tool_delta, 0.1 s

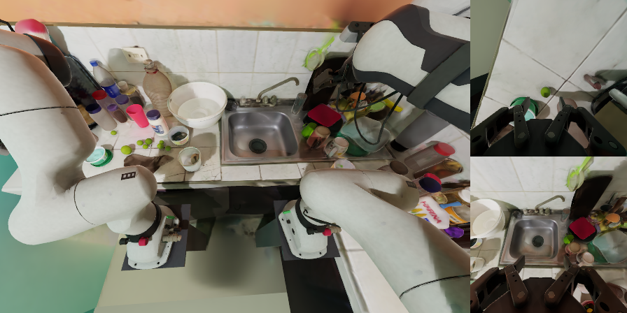R 332 316 476, -4 88 48, 100 1 7, 88. L -822 638 426, 20 97 15, -62 0 79, 70. Camera 882, 3 85 53, 100 -3 0

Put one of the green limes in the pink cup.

L501500521500500500501
